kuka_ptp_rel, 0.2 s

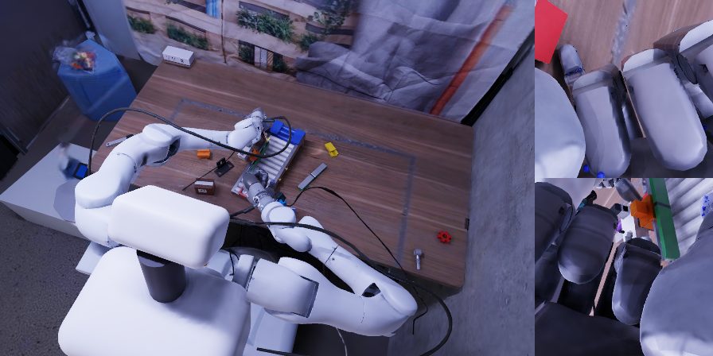R joints -42 -64 -51 -147 -119 26 26, 429 -11 159, 93 -10 -35, -13 -99 -7, 48, tips -55 -135 241, -50 -193 241, -19 -135 144, 4 -133 146, 21 -137 140. L joints -13 19 104 -63 49 26 -39, 690 154 17, 7 74 -67, 100 -10 -1, 36, tips -83 143 217, -83 191 217, -35 142 113, -14 142 110, 7 145 107. Camera -170 -242 1221, 48 18 -86, 34 -94 0

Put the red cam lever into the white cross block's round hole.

R: GRIP(49.7)
L: PTP_REL {A1 0.02, A2 -0.01, A3 -0.03, A4 0.06, A5 -0.03, A6 -0.04, A7 0.05}
L: GRIP(32.2)
